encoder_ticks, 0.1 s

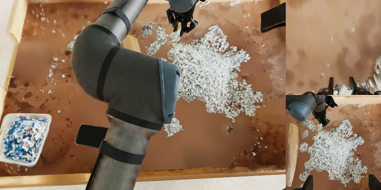R joints -71 -54 -112 -77 81 15, 380 -307 433, 49 0 -87, 1 -100 1, 88. L joints -113 -153 -37 -80 90 18, 740 -215 32, -1 1 -100, -67 -74 0, 28. Camera 67 6 767, 46 -6 -89, -7 -100 3
1238,1436,776,1176,2969,2220,88,760,304,1629,1134,3072,2258,28

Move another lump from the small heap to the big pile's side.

1238,1436,776,1176,2969,2220,88,760,304,1629,1134,3072,2258,45
